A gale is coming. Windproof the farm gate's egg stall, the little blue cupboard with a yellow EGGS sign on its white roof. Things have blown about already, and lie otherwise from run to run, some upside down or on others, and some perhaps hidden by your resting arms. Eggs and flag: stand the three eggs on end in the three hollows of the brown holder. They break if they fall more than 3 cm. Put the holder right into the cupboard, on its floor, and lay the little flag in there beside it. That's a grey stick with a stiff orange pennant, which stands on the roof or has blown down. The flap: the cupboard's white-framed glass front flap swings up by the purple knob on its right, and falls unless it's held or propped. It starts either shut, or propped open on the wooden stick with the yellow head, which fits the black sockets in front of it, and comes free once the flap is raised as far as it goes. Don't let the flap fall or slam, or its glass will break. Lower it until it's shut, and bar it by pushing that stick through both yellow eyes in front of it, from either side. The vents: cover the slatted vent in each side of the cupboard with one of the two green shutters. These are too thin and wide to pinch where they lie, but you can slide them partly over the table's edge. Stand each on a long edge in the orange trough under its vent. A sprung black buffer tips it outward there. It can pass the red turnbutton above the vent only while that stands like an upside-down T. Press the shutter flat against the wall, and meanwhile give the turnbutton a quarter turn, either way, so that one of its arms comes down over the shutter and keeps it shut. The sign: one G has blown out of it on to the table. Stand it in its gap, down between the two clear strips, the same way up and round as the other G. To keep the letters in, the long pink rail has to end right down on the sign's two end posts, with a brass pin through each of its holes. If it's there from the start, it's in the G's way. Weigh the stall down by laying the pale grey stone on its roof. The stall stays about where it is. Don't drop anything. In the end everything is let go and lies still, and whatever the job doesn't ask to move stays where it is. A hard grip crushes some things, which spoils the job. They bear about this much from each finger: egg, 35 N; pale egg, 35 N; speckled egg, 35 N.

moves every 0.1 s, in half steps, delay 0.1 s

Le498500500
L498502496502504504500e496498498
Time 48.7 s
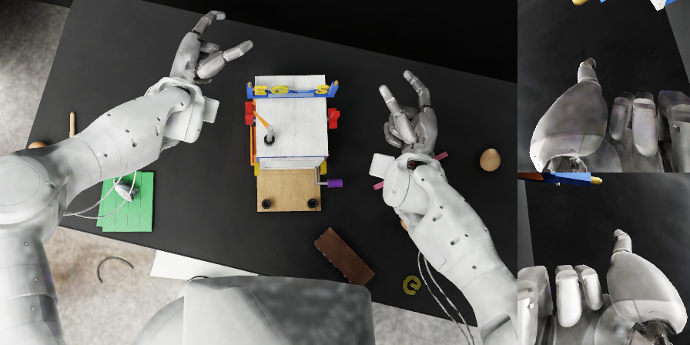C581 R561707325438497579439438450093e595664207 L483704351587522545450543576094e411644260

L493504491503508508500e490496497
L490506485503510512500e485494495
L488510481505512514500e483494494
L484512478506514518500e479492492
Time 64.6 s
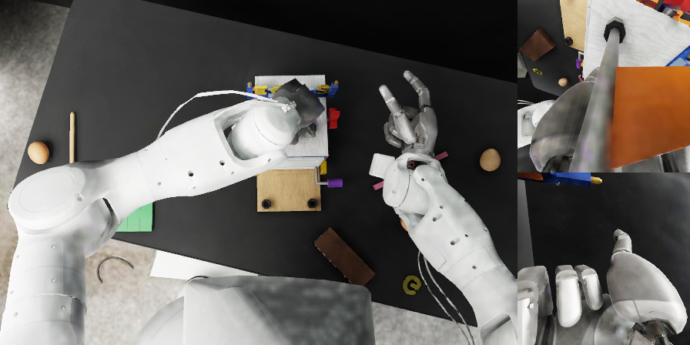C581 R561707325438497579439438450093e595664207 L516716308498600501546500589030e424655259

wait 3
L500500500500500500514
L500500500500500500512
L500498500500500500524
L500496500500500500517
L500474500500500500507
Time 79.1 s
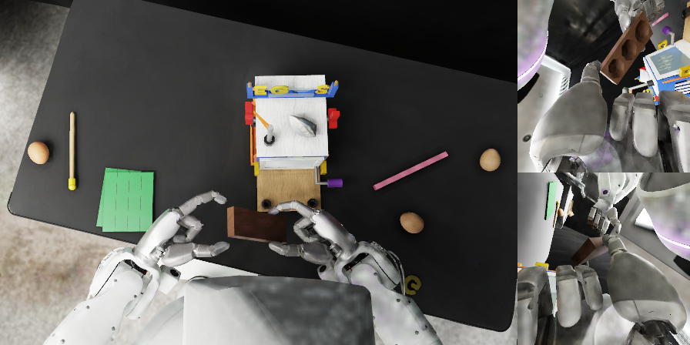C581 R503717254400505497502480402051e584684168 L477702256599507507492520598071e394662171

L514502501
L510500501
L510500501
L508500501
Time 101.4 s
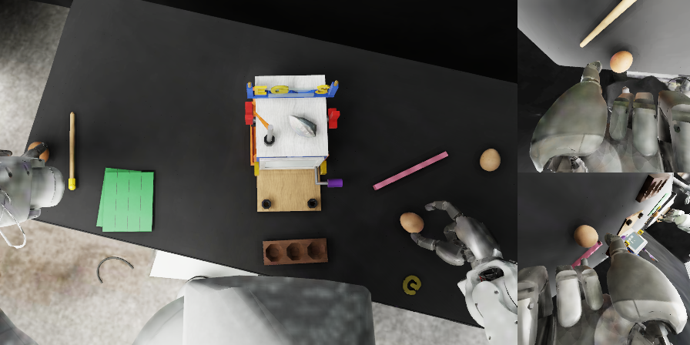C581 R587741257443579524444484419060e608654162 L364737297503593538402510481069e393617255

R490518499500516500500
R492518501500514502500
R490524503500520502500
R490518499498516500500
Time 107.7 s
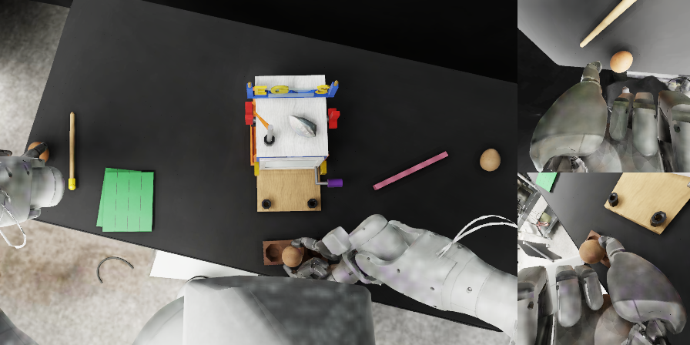C581 R513738241420548537533484593038e599644216 L364737297503593538402510481070e393617255

R506500501481506494490e479474534
R509500505483504494490e481476530
R509500507485504493490e482478524
R509500505489506495490e486480520
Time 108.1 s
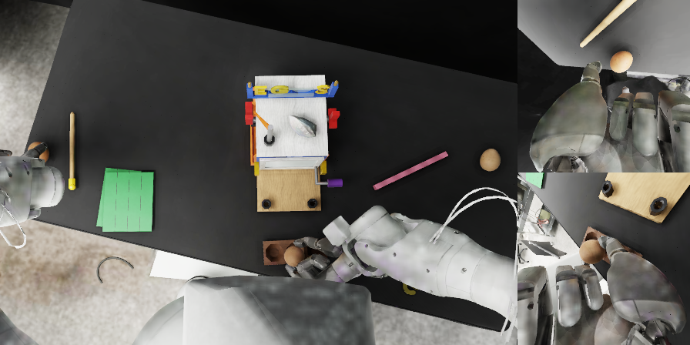C581 R514738242424556533537496593038e594639223 L364737297503593538402510481070e393617255

R507498505492504497490e489484515
R505498506494502497490e491488511
R504500502e495494507
Re498498502
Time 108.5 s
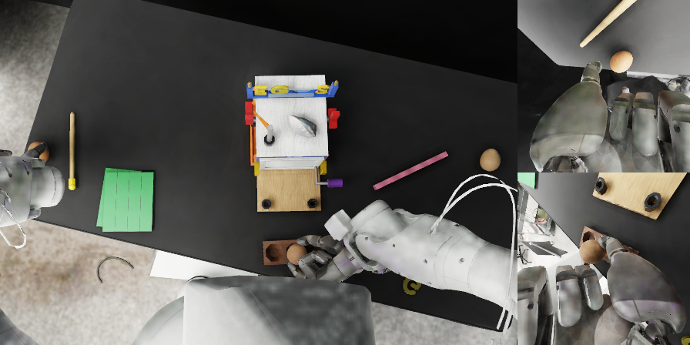C581 R515738243426560531539500592038e592636226 L364737297503593538402510481070e393617255

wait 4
R498502500
R498506500
R500506500
R500506500
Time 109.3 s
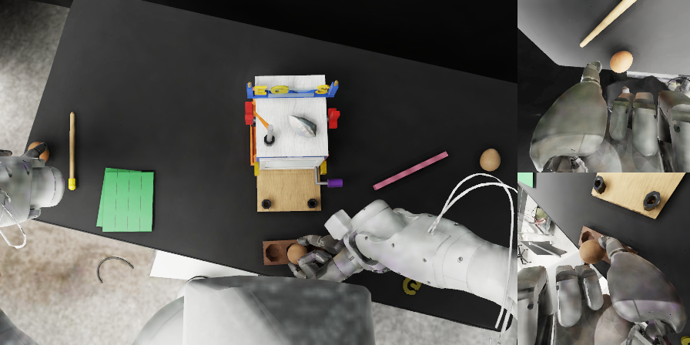C581 R516738243427561531539500592038e592636226 L364737297503593538402510481070e393617255

R500508500
R500508500
R498508500e505512493
R498508500e505512491
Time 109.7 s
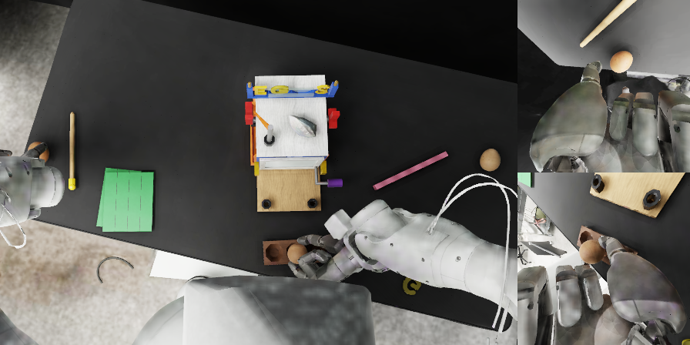C581 R516740243427561531540500592038e591637227 L364737297503593538402510481070e393617255

R502508498
R500506498
R500508500
R500508500500502500490
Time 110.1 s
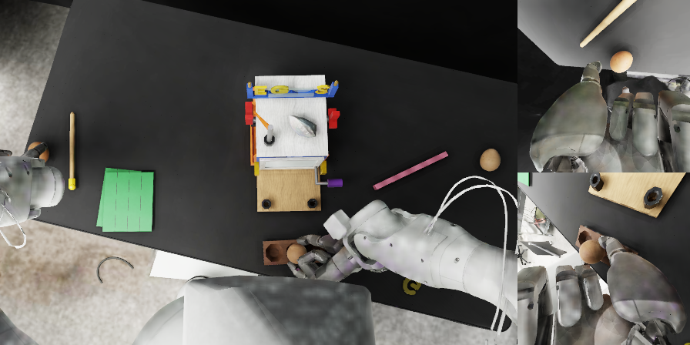C581 R516741243427561531540500592038e592639226 L364737297503593538402510481070e393617255

R500506500
R500508500
R498508500
R498506498
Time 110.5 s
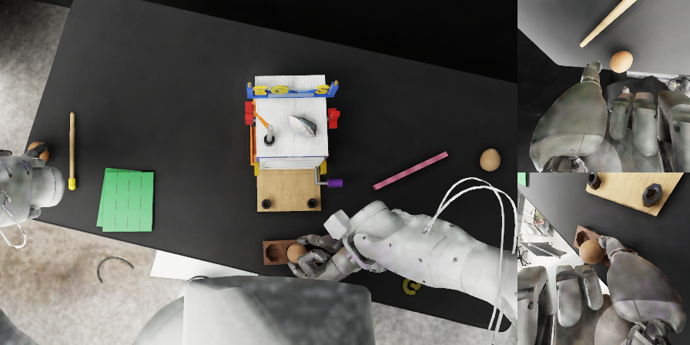C581 R516743243427561532541500591038e591640226 L364737297503593538402510481070e393617255

R500506500
R500506500
R498506500
R500506500
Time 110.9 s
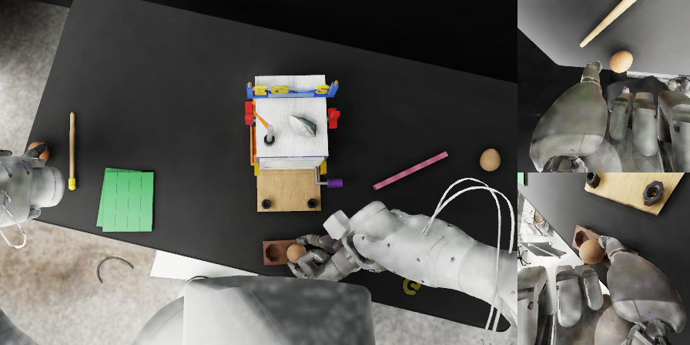C581 R516744243427561532540500591038e591641226 L364737297503593538402510481070e393617255

R500504500
R500504498
R500506498e503510494
R500506500e503510494
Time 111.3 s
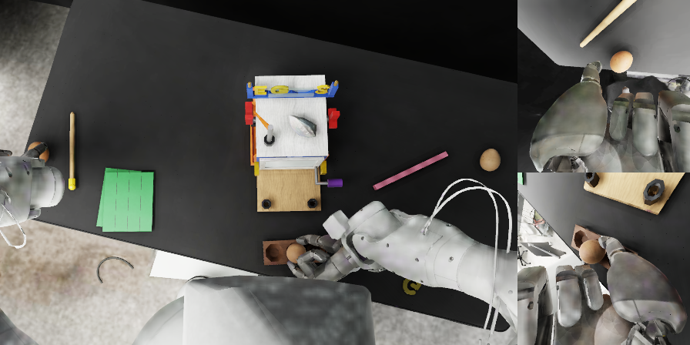C581 R515745243427560532540500591038e590642226 L364737297503593538402510481070e393617255

R500506500
R500506498
R500506498
R500506500
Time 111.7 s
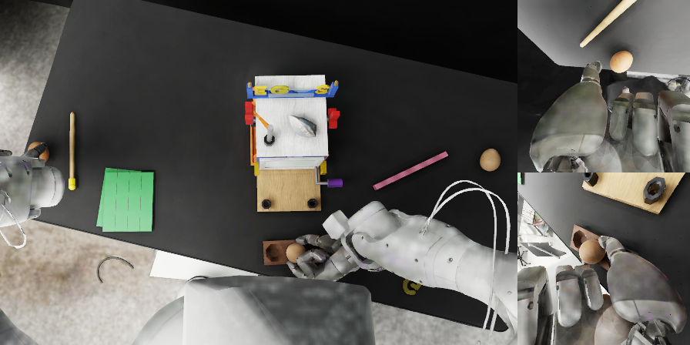C581 R515746243427560532541501591038e591643225 L364737297503593538402510481070e393617255

R500500500
R500500500500500500490
hold
hold
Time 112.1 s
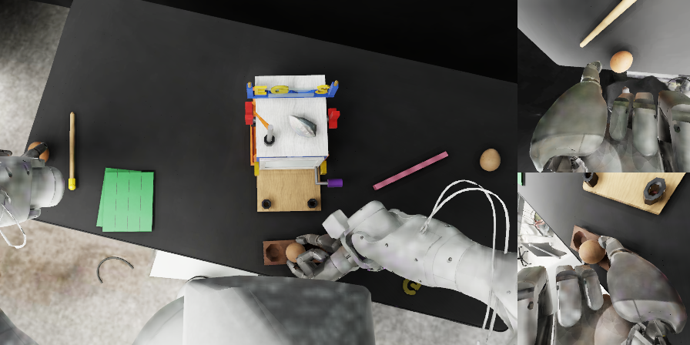C581 R515746244427560532541501591038e590644226 L364737297503593538402510481070e393617255

R500502498500500500519
R500502498500500500519
R500500500500500500511
hold
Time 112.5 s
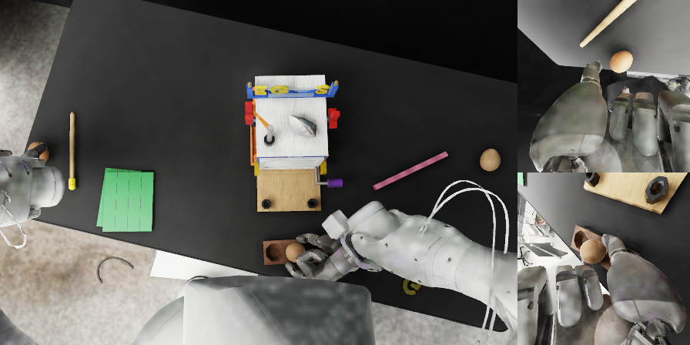C581 R515745243426560532541502591050e591644225 L364737297503593538402510481070e393617255

R502502502
R502502502
R504502502
R510482499
R518462494
R525430489
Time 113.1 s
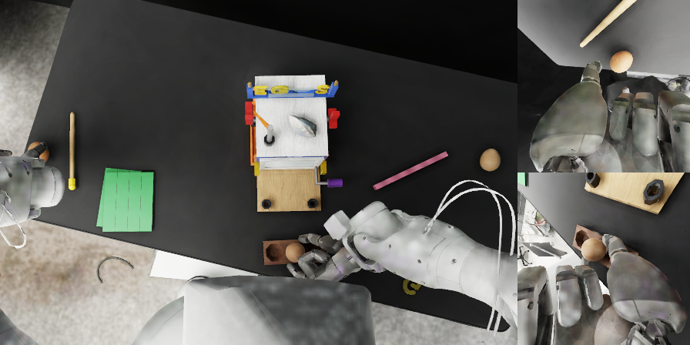C581 R516743243427560532541501591051e593641224 L364737297503593538402510481070e393617255

R535404488
R524442496
R506488501
hold
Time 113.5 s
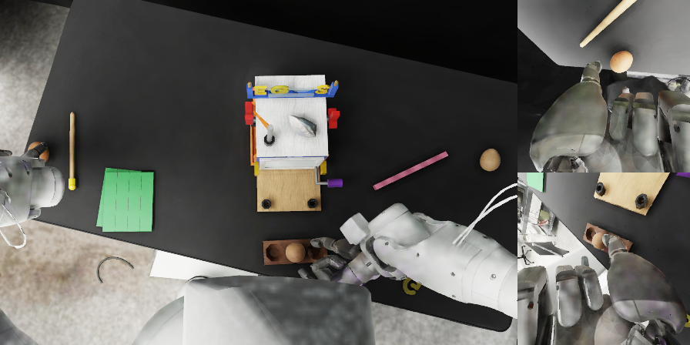C581 R521729241427560532541501591051e600631219 L364737297503593538402510481070e393617255

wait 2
R519504510507494491500e500490502
R568510535527480469500e502464502
R622506570549466447500e504436498
R650488595558462436500e503424492
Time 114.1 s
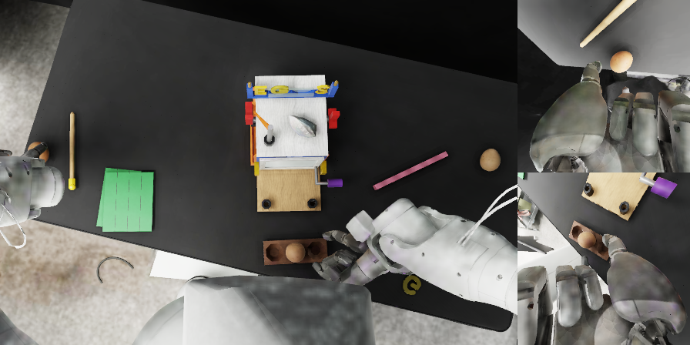C581 R532731247434567534529481594051e600626218 L364737297503593538402510481070e393617255

R640470596552468440500e501430488
R591470567534480460500e499454490
R535486527513492485500e500482496
R507496505
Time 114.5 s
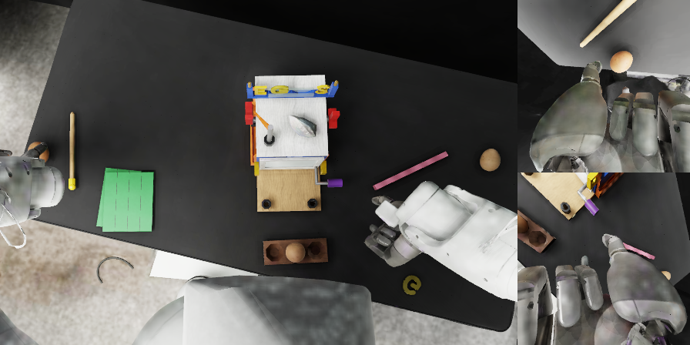C581 R555726263452575545498447585051e600614217 L364737297503593538402510481070e393617255

hold
hold
hold
R523512506503498492500e500506502
R581542524513494473500e499516506
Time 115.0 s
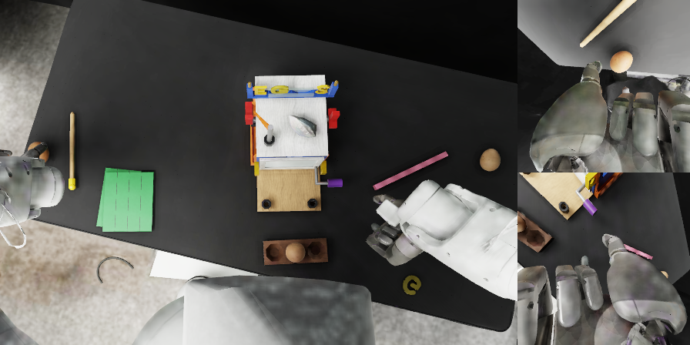C581 R557727263453576546496447584051e600615217 L364737297503593538402510481070e393617255

R651568545523484447500e495532515
R703570558529472427500e492544519
R723554560531460414500e490550519
R713528563531450412500e488556517
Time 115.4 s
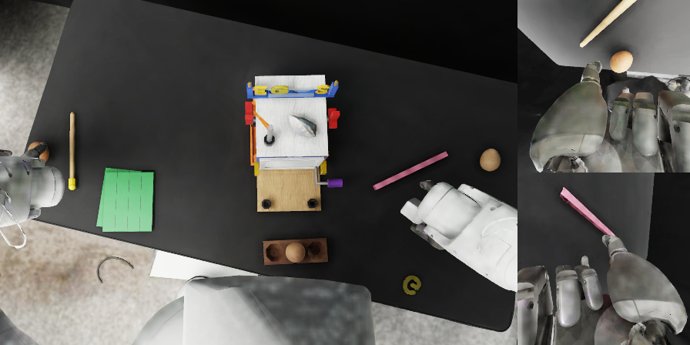C581 R593739274481581556457442569051e599622220 L364737297503593538402510481070e393617255

R675504561526442419500e487556513
R626488555519442428500e489550509
R577484544513452446500e491540507
R537490524505470469500e494522503
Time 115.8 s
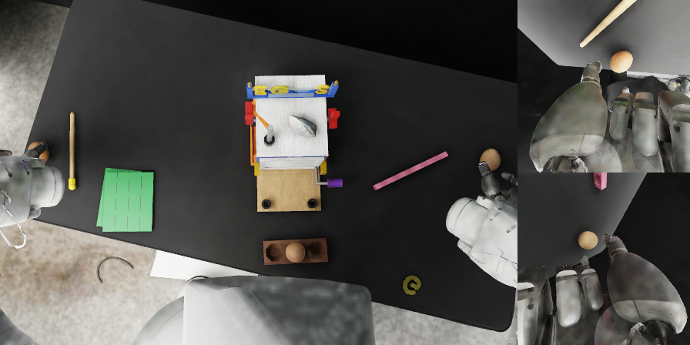C581 R626739286501575567411470535051e596632222 L364737297503593538402510481070e393617255

R509498507501488490500e498508500
hold
hold
hold
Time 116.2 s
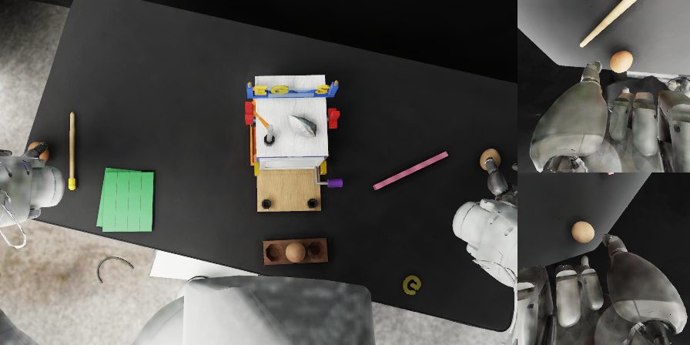C581 R631738289502573569404482522051e596635223 L364737297503593538402510481070e393617255

hold
R498512504500500500507
R499522510500502500507
R499526510
R499520506
R499520506
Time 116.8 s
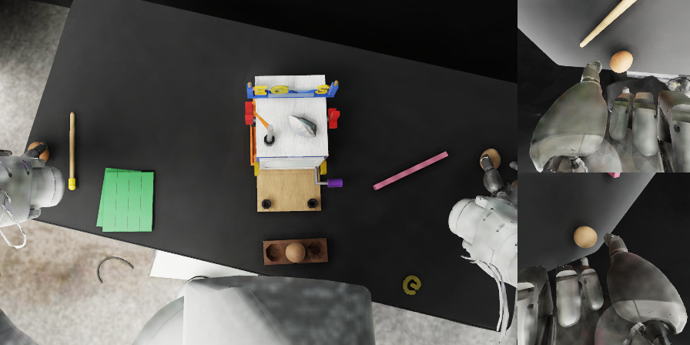C581 R631742291502573569404482522057e594639224 L364737297503593538402510481070e393617255

R499524508
R497526508
R499520506e477522512
R499518506e477520512
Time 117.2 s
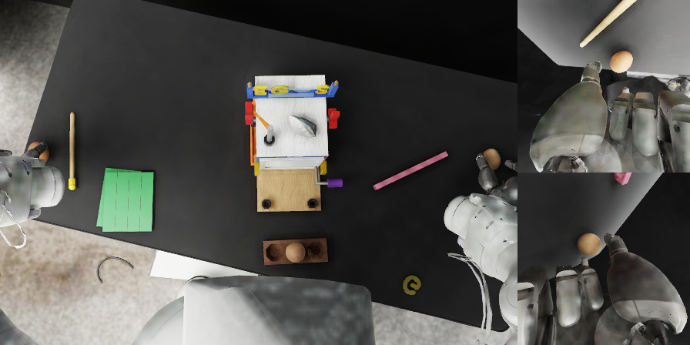C581 R631747293502573569404482523057e591645225 L364737297503593538402510481070e393617255

R497520510
R498514504500502500467
R500504500500502500467
R502500500500500500489
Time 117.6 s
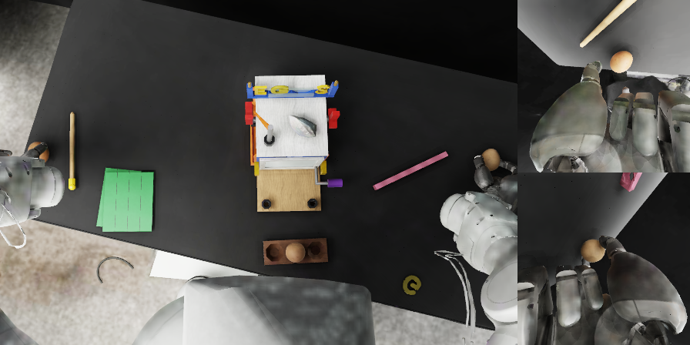C581 R631750294503573569404482523037e587648226 L364737297503593538402510481070e393617255

R500500500500500500493
R500500500500500500493
R502500498500500500493
R500474500
R500450500
R504418504
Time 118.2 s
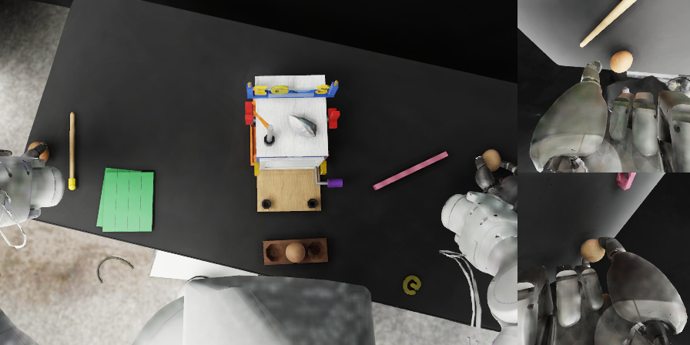C581 R630747294502573568404481523036e589643226 L364737297503593538402510481070e393617255

R502398502
R502392504
R504394504e498398500
R504392504e486398501
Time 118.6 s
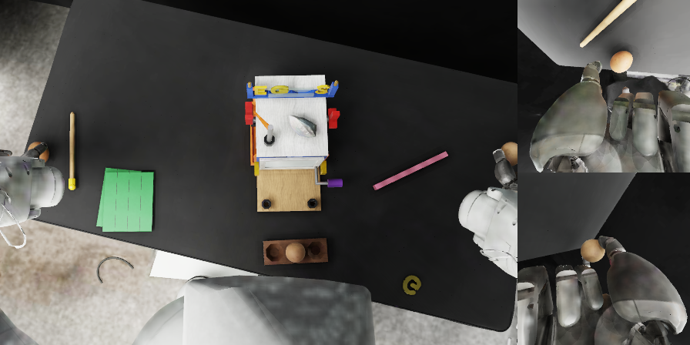C581 R630729294502573568404482523036e594626225 L364737297503593538402510481070e393617255

R499392506
R500394502
R500394502
R500394504e462412486
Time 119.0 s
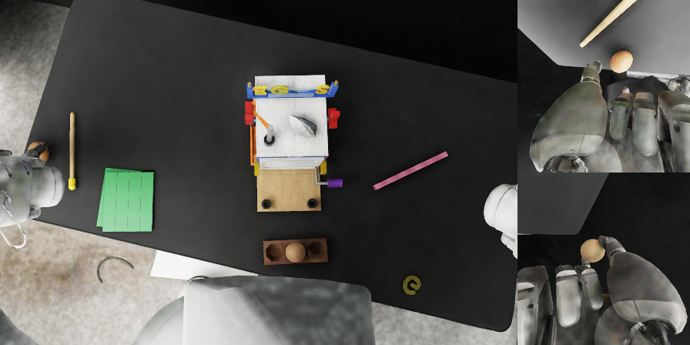C581 R631703294503573568404482523036e590603223 L364737297503593538402510481070e393617255

R500394504e454416487
R500438502
R500484502
hold
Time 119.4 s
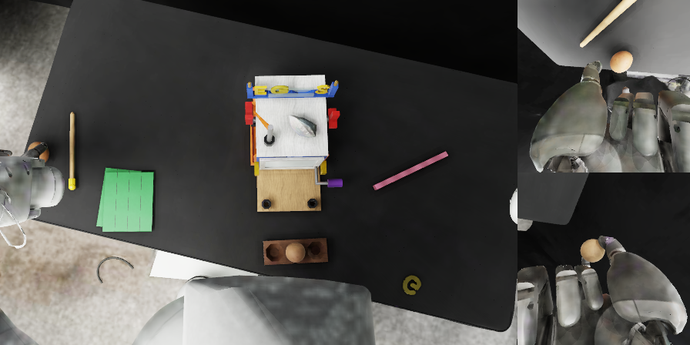C581 R631687294503573569404482523036e585590220 L364737297503593538402510481070e393617255

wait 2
R466540479494510517490e508506499
R384622427478534557490e520522498
R313658386462550582490e528532497
R333610404464536564490e524526496
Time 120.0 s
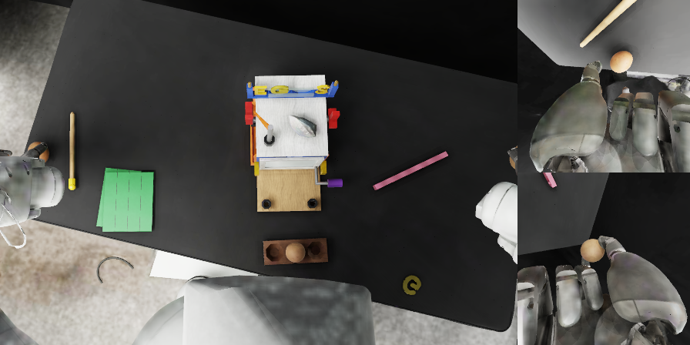C581 R613704283492580560419460542036e587592220 L364737297503593538402510481070e393617255

R429538459485514526490e510512497
R489506493
hold
hold
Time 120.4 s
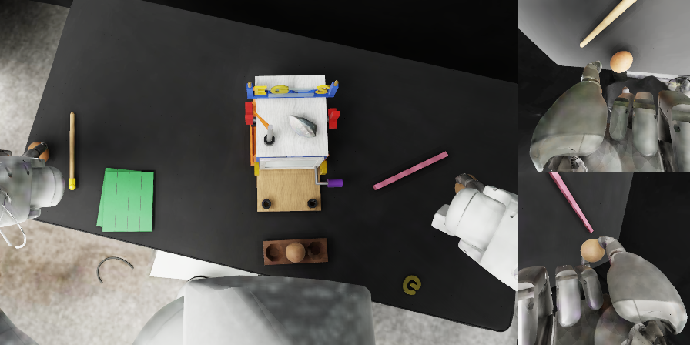C581 R598714275482583552433451555036e589595220 L364737297503593538402510481070e393617255

hold
R487514491497504506490e502508504
R447552471486518524490e511534511
R394592443472536543490e520566518
R349608415458550561490e524590518
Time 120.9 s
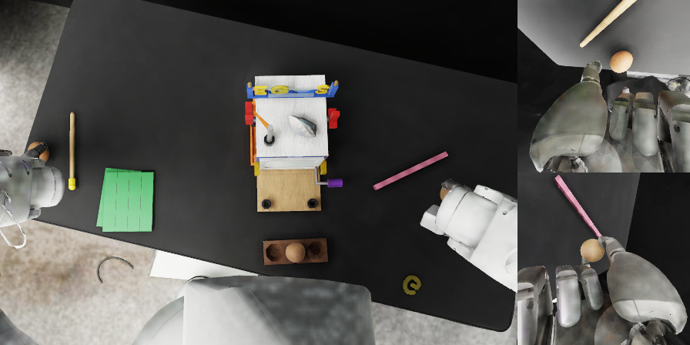C581 R589721270476584548446447566036e591601221 L364737297503593538402510481070e393617255

R315600400449560572490e525604511
R301570402445564574490e522610502
R308536415443564572490e519606492
R337506438448558566490e516592484
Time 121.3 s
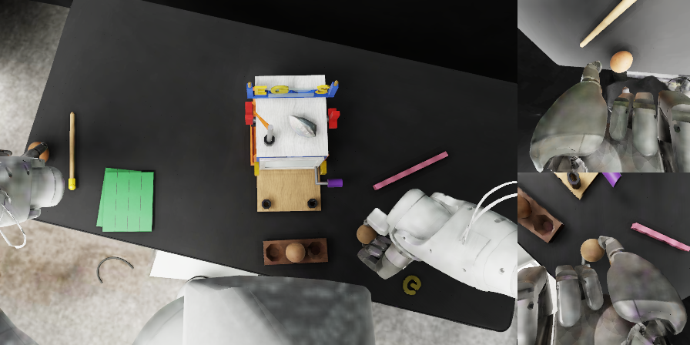C581 R549739251449579533510468594036e596621223 L364737297503593538402510481070e393617255

R382490462461546552490e512570481
R434488483477528530490e507540485
R477496494491510511490e501514494
hold
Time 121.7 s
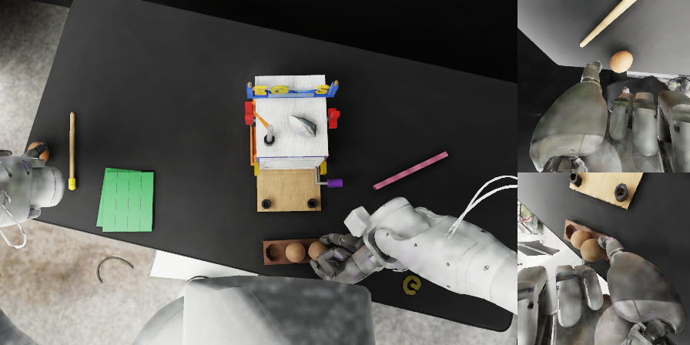C581 R527738244434568532542499591036e598635220 L364737297503593538402510481070e393617255

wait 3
R500502500
R500506500
R500506500
R500506500e489492515
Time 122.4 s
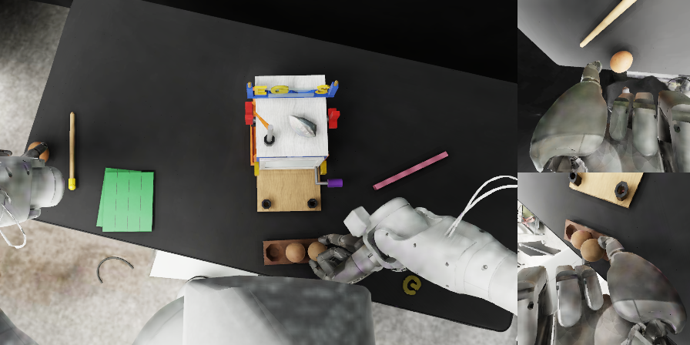C581 R527739244434568532543500590036e597635220 L364737297503593538402510481070e393617255

R500506500e488490517
R500506502
R500508502
R500508500
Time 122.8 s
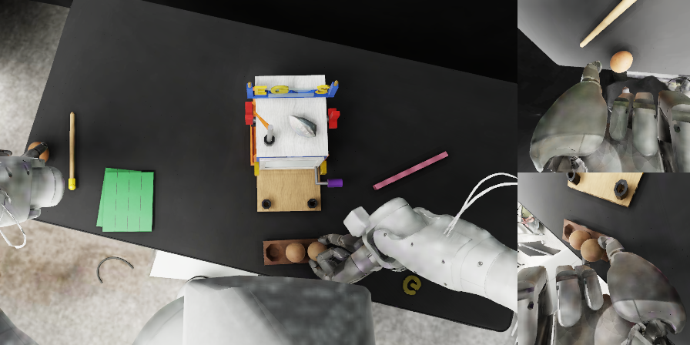C581 R527740244434568532543500590036e596635222 L364737297503593538402510481070e393617255

R500506500
R500506500
R500508500
R500508500e491498511
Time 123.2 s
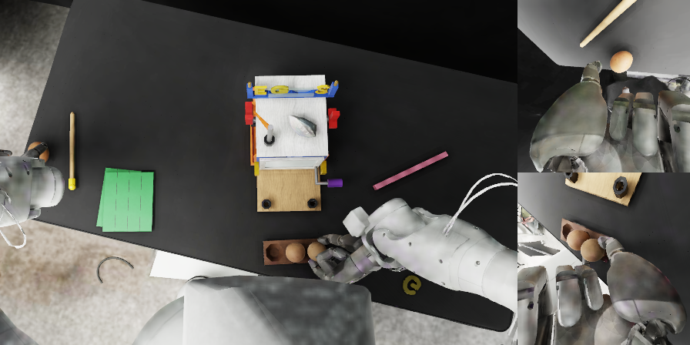C581 R527741244434568532543500590036e595636223 L364737297503593538402510481070e393617255

R500506500e491496511
R500506502
R500506500
R500506500
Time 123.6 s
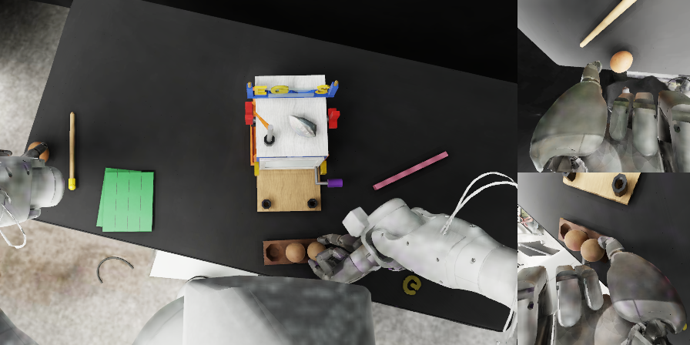C581 R527743244434568532543500590036e594636224 L364737297503593538402510481070e393617255

R500508500
R500506500
hold
R500504500
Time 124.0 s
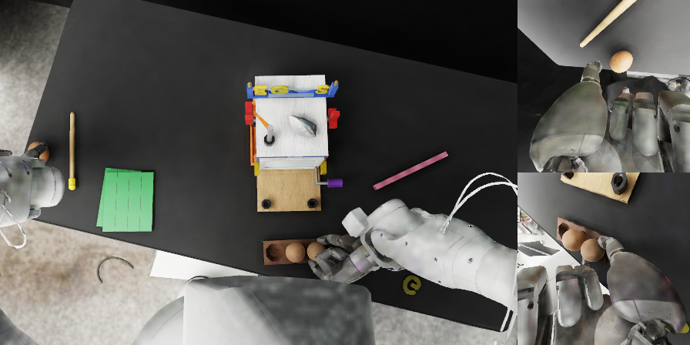C581 R527744244434568532543500590036e593637225 L364737297503593538402510481070e393617255

R500506500
R500504500
R500504500
R500504500
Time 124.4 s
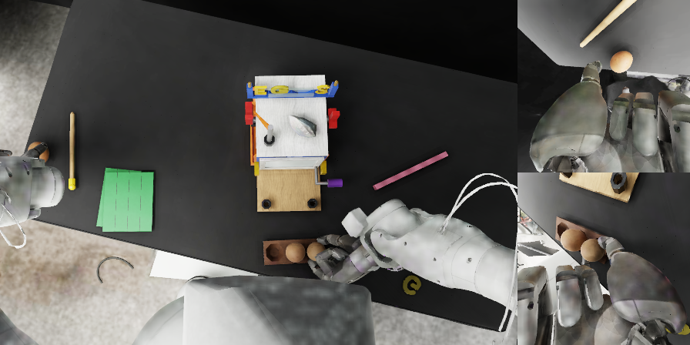C581 R527745244434568532543500590036e593637225 L364737297503593538402510481070e393617255

R500504500
R500506502
R500506500
R500500500
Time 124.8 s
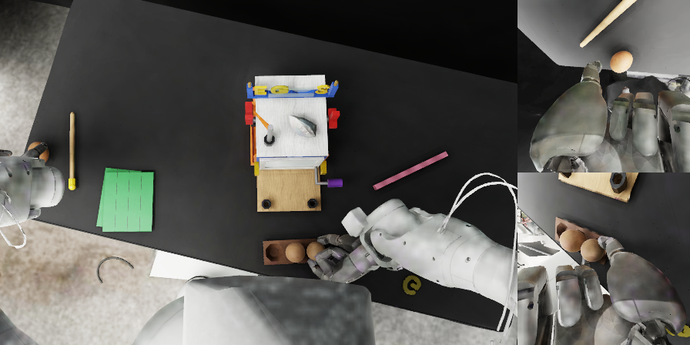C581 R527745244434568532544501590036e593638225 L364737297503593538402510481070e393617255

R500500500500500500490
R502500500
hold
R500500500500500500521
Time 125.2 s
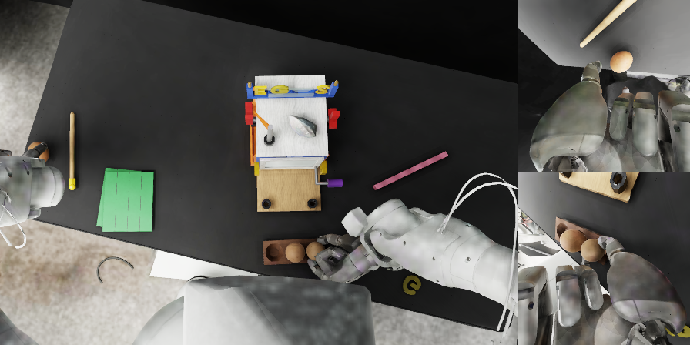C581 R527745244433568532543501590036e593638225 L364737297503593538402510481070e393617255

R500500500500500500521
R502500500500500500511
hold
hold
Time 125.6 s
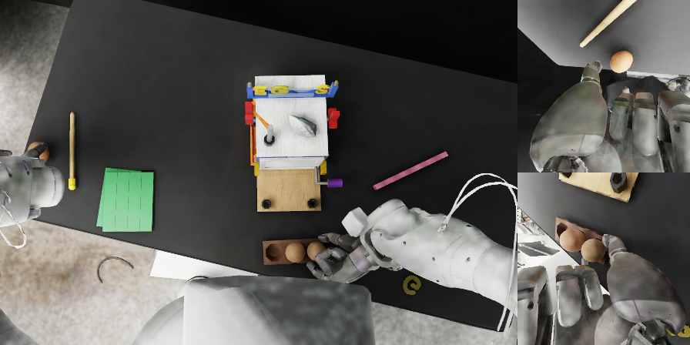C581 R527745244433568532543501590051e593637225 L364737297503593538402510481070e393617255

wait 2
R506478497
R512458495
R516452494
R516448494
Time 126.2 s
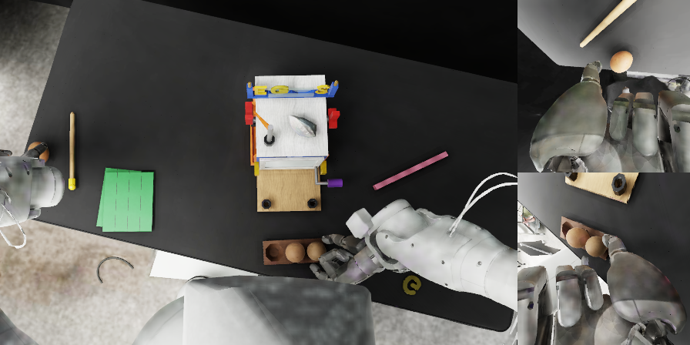C581 R528741243433568531543501590051e595634223 L364737297503593538402510481070e393617255

R516448494
R518448494
R510470499
R502494502e496488504
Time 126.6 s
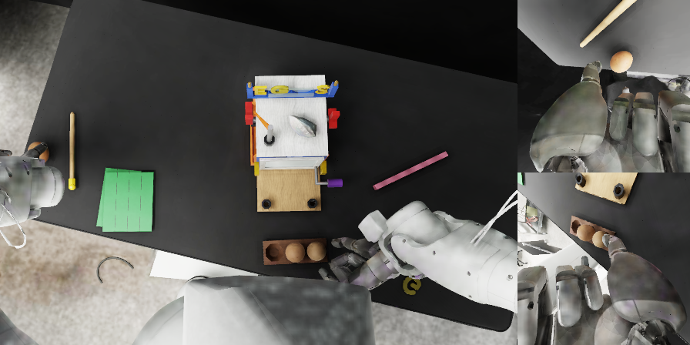C581 R532729241433568532543501590051e601625218 L364737297503593538402510481070e393617255

Re495494507
hold
hold
hold
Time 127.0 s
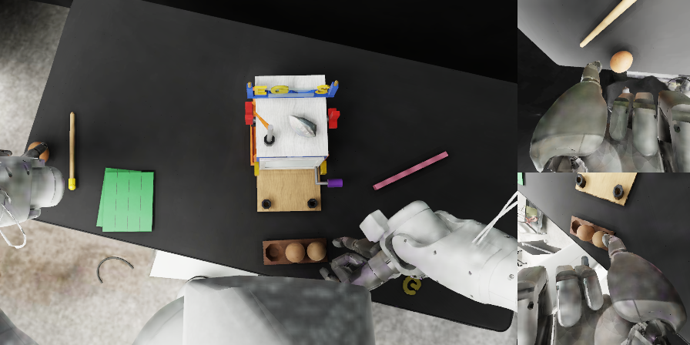C581 R532729241433568532543501590051e600624218 L364737297503593538402510481070e393617255

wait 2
R502500502502498500500e500498500
R505504506508494497500e498498502
R509508513514490495500e498496502
R514510519521484494500e498496502
R517510526527480493500e496494504
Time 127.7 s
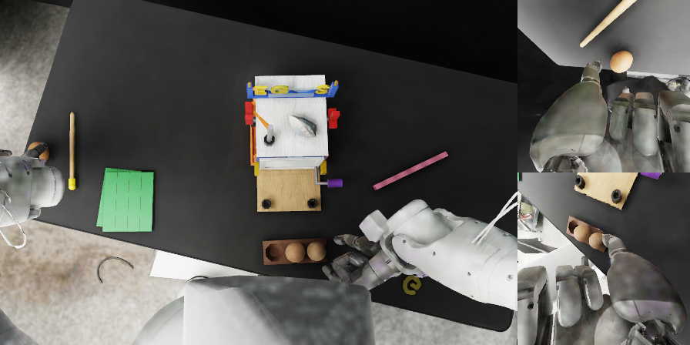C581 R533730243433567533538493592051e600624219 L364737297503593538402510481070e393617255

R519510532531476493500e494494505
R518508536537470492500e495492507
R516506541539466492500e495492507
R516502543541462492500e495492507
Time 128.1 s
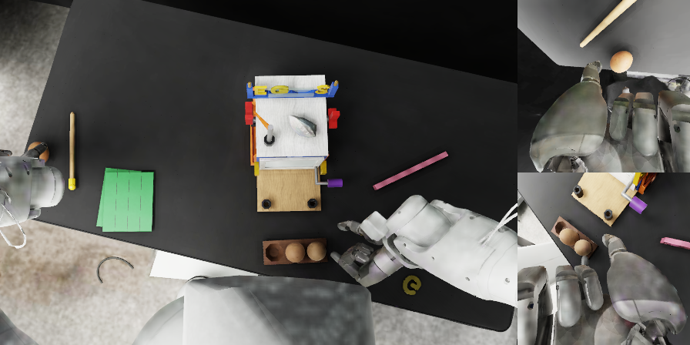C581 R537732250430562535517467593051e599623220 L364737297503593538402510481070e393617255

R512498543544460494500e495490507
R508496543542458494500e493490507
R506492542540454494500e493490509
R502488538540450496500e493490507
